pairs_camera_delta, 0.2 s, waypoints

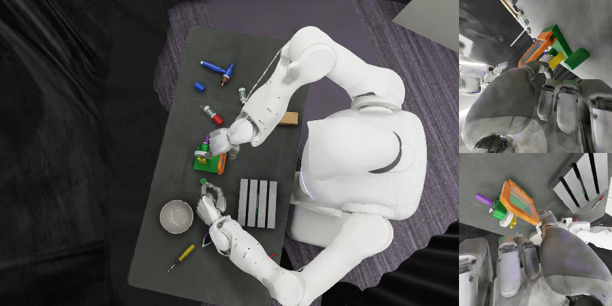R -31 5 1251, 0 21 98, 99 12 -2, 65, tips -59 -52 201, -58 -130 199, -28 -72 101, -7 -73 95, 13 -82 86. L -66 128 1320, 14 -73 66, -99 -16 3, 0, tips -40 86 187, -42 91 186, -26 75 101, -7 77 96, 12 80 85. Camera 1402, 0 -21 -98

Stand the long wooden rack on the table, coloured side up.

R: position x=+21 y=-22 z=-5 rotation rx=+0.0 ry=-1.8 rz=-8.9 grip=+3 thumb thumb_x=+0 thumb_y=+0 thumb_z=+0 index index_x=+0 index_y=+0 index_z=+0 | L: position x=+0 y=+0 z=+0 rotation rx=+0.0 ry=-0.1 rz=+0.1 thumb thumb_x=+0 thumb_y=+0 thumb_z=+0 index index_x=+0 index_y=+0 index_z=+0
